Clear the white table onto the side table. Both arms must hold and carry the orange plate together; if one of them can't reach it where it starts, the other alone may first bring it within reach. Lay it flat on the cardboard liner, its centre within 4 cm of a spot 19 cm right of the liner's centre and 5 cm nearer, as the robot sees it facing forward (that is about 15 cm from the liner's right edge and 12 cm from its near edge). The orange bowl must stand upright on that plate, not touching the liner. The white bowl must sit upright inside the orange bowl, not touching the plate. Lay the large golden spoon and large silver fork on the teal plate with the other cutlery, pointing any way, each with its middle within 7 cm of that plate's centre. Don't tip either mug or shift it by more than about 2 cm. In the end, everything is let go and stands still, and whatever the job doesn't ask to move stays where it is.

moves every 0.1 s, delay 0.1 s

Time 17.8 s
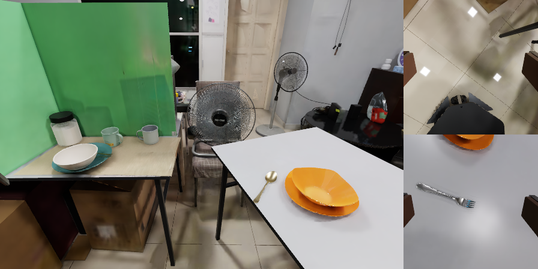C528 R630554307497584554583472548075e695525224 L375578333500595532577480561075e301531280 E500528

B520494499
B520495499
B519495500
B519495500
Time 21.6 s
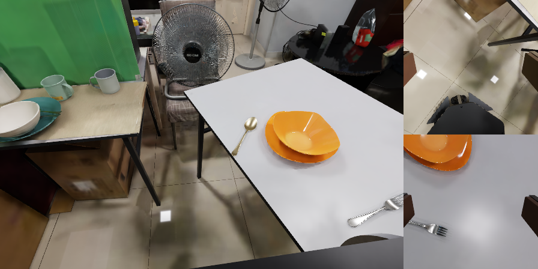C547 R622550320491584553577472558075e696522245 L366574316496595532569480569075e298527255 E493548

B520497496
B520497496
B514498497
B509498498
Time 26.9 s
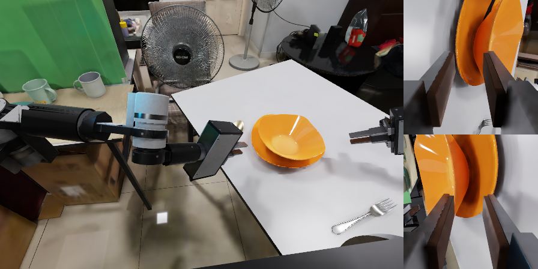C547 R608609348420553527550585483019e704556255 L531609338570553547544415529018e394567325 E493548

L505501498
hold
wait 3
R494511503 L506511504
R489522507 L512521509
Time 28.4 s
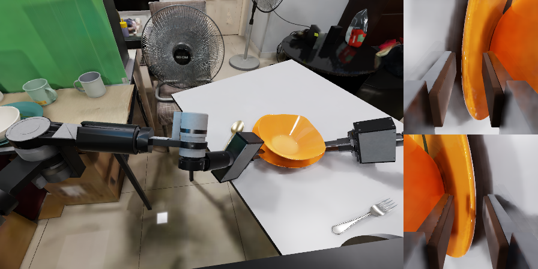C547 R595626354420553528550585482019e701550272 L545626348571553547544415529018e409577322 E493548

R493501502 L506501504
Re500504499
Re501504498
hold
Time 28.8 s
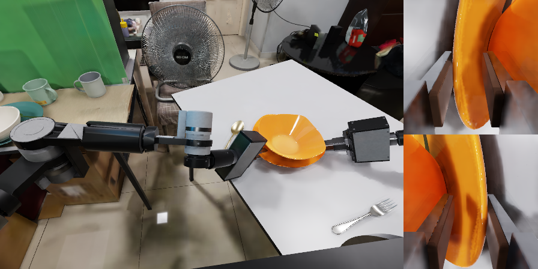C547 R593626355420553528550585482019e701551275 L547626349571553547544415529018e411577321 E493548

hold
hold
hold
hold
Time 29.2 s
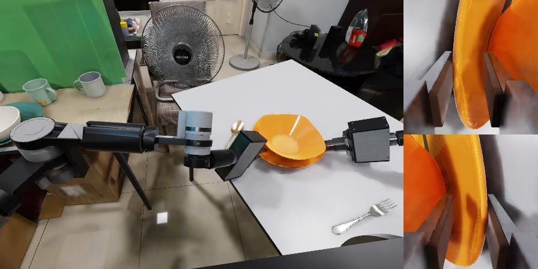C547 R593626355420553528550585482019e701551275 L547626349571553547544415529018e411577321 E493548

R500500500500500500481 L500500500500500500482
R500500500500500500481 L500500500500500500482
hold
hold
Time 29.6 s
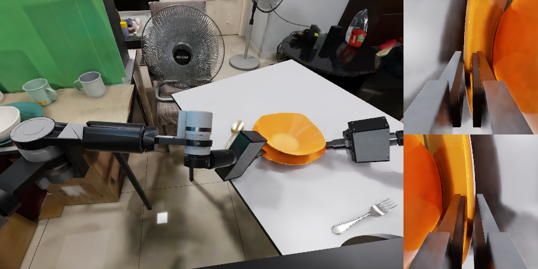C547 R593626355420553528550585482005e701551274 L547626349570553547544415529005e411576321 E493548

hold
R500493500502500500496 L500492500502500500496
R500485500504500501496 L500485500504500501496
R500480500506500501496 L501480500505501501496
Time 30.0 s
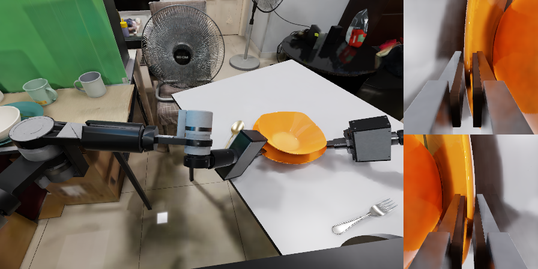C547 R593623355420552530549585484005e701551272 L547623349570552549544415527005e411575321 E493548

R500478500506500501496 L501477500505501501496
R500487500503500500496 L500487500503500500496
R500497501 L500497500
hold
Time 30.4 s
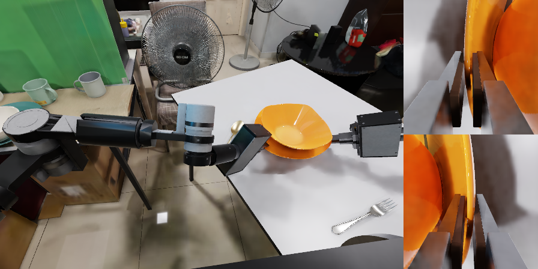C547 R593617355420550532549586488005e702552268 L547617349570550551545414523005e411571322 E493548

Re500505498
Re501505498
hold
hold
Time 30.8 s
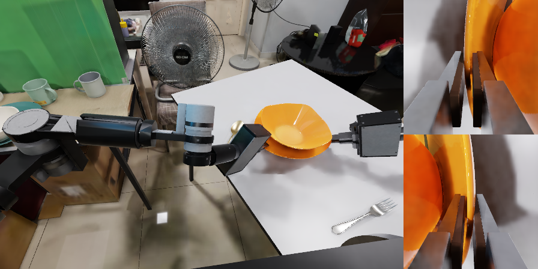C547 R593617355420550532549586488005e702553268 L547617349570550551545414523005e411571322 E493548

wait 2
B501505500
B503509500
B504514500
B505517499
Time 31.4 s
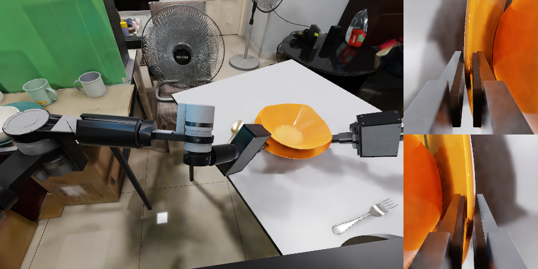C547 R593617355420550532549586488005e702552268 L547617349570550551545414523005e411571322 E493548

B506518500
B506518500
B506518500
B506518500
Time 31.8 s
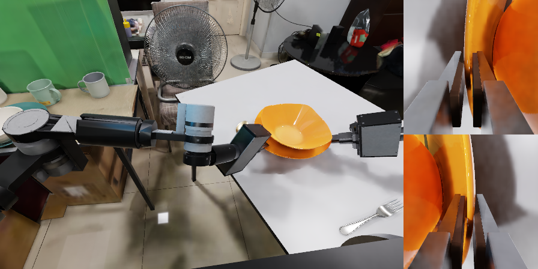C547 R593617355420550532549586488005e702552268 L547617349570550551545414523005e411571322 E493548

B506518500
B506518500
B506518500
B506518499
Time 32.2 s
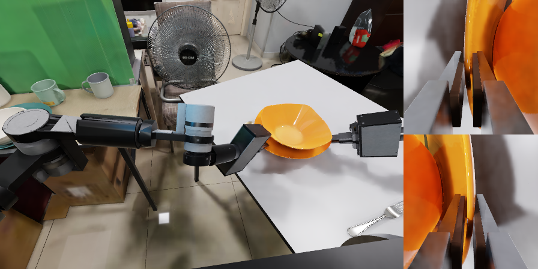C547 R593617355420550532549586488005e702552268 L547617349570550551545414523005e411571322 E493548

B506518499
B506518500
B506518500
B507518500
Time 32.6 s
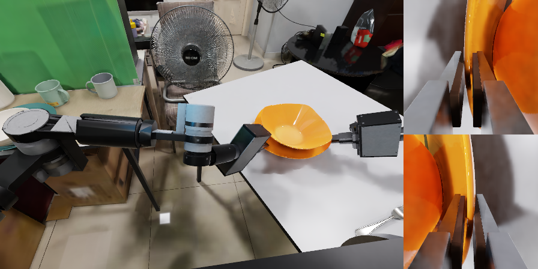C547 R593617355420550532549586488005e702552268 L547617349570550551545414523005e411571322 E493548

B507518500
B505514500
B503509500
B502505500
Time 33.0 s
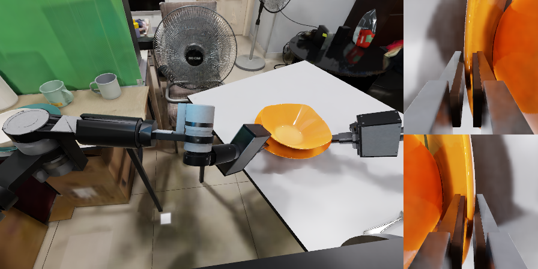C547 R593617355420550532549586488005e703552268 L547617349570550551545414523005e412571322 E493548

hold
hold
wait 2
R492497502 L491496501
R483493504501498500496 L483493502500499500496
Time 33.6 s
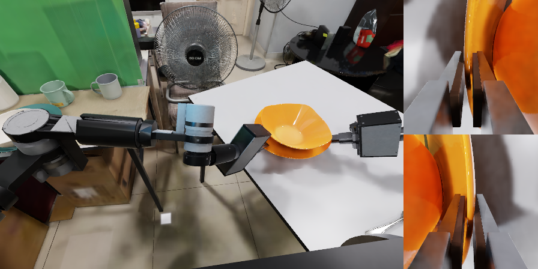C547 R591617355420550532549586488005e702552271 L545616349570550551545414523005e409571322 E493548

R471488506 L472489503
R462486508500498500496 L462485505500498500496
R456486509500497500496 L456485507500497500496
R452487510500496500496 L453487507500497500496
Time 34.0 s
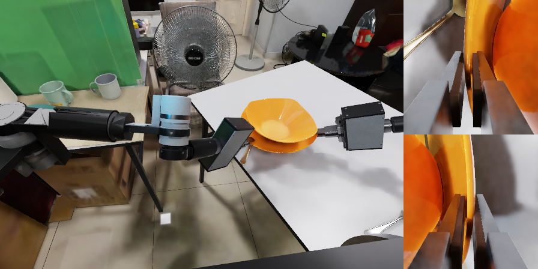C547 R576611359419550530549586490005e697547285 L530611351569550553544414525005e396568324 E493548

R450489510500496500496 L451490507500497500496
R450492511500497500496 L451492508500497500496
R449495510500497500496e470496547 L450495508
R449497510500497500496e467498546 L450497508500497500497
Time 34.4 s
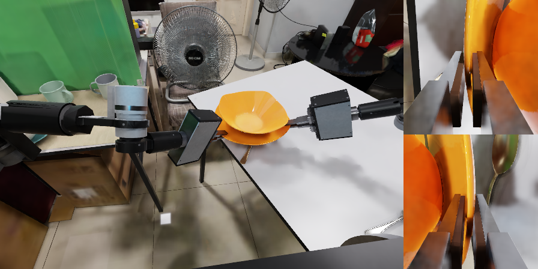C547 R557608363418551526550586491005e687542303 L511607353567550555542413526004e379567325 E493548

R449498510500497500496 L450499508500497501497
R448499510500497500496 L450500508500497501497
R448499510500496501496 L449499508500497500497
R448499510500497501496 L449499507500497500497
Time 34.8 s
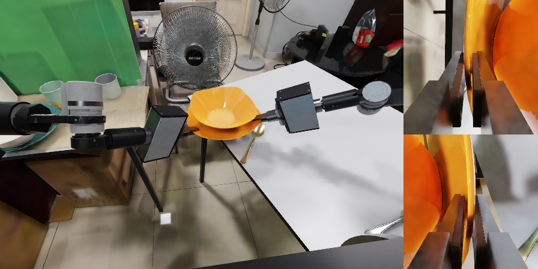C547 R535607368417551523551586493005e670538322 L490606356565550558541413528004e358566321 E493548

R448500509500497501496 L449500508500497501497
R448500509499496501495 L449500508499497501497e454508478
R447499510499497501495 L449500508500497501497e455510475
R447499509499497501495 L449501508500497500497
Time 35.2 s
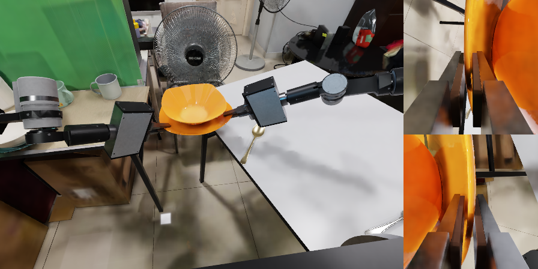C547 R510606373416551518551586496005e648537337 L466606359562550560540414530004e335568310 E493548

R447499508499497501495 L449500508499497500497
R447499509499498501495 L448500508500497501497
R448499509499497501495 L448500508500496501497
R448499509499497501495e457520515 L449500508500496500497e465506464
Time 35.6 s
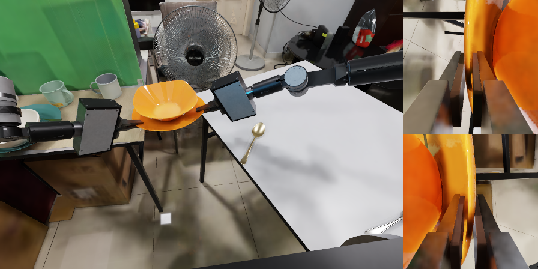C547 R488606378416552515552585497005e627538345 L444605362560550562539414533004e317568297 E493548

R447499509499497501495 L449500508500497500497e466507462
R447500508499497502495 L449501508499497500497
R447500509499498502495 L447500508499497501497
R448500509498498501495 L448499508500497501497
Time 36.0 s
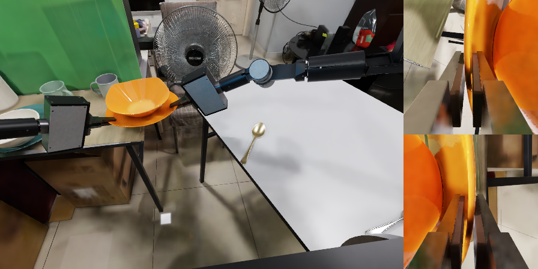C547 R465605383415552511552586499005e606544349 L422605365558551564537414535004e304569281 E493548

R449503508498497501495 L450503507500496501497e479506463
R450507508499497501495 L451507507500496501497e483509465
R457515507 L458515507
R465522504e464537495 L464521506
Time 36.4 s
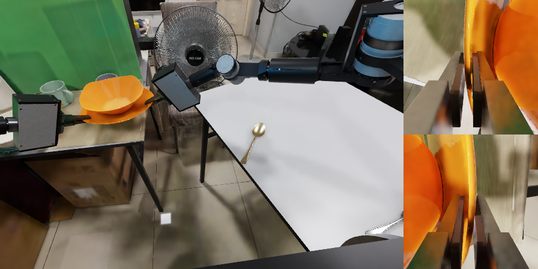C547 R445608388415552508552585501005e586553348 L402607369555551567536414536005e296571267 E493548

R473529502e471540495 L471528504
R478534502 L477533504
R484531500 L483530503
R489526499 L488525501
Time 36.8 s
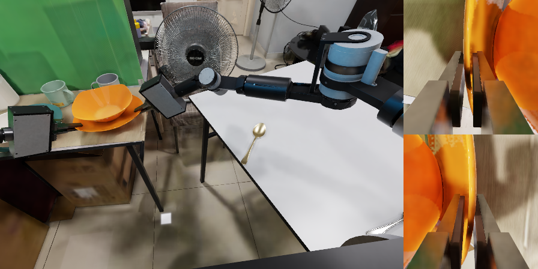C547 R435619389415552509552585502005e574565346 L393619370555551567536414536005e293574260 E493548

R494521499 L493519500
R498517499 L496515500
R499511499498500501514 L498508500499500500515
R500506499498500501514 L499503500499500500515
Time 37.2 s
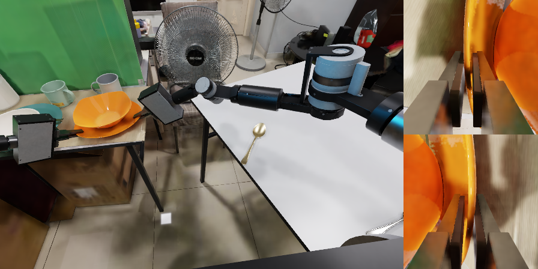C547 R434625390415552508552585503013e570570345 L391625371554551566536414537013e293577259 E493548

R500504498497501501505 L500501500500500500505
R500504498497501501500
R500504498
R500504498
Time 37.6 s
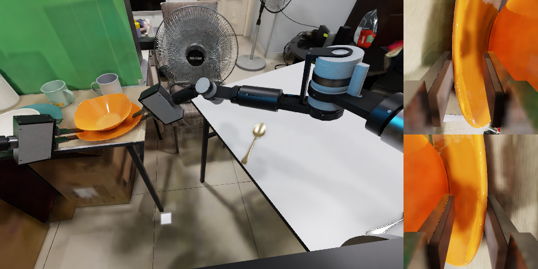C547 R434626390415552508552585502018e570571345 L390625371554551566536414537019e293577259 E493548

R500502499
hold
hold
hold
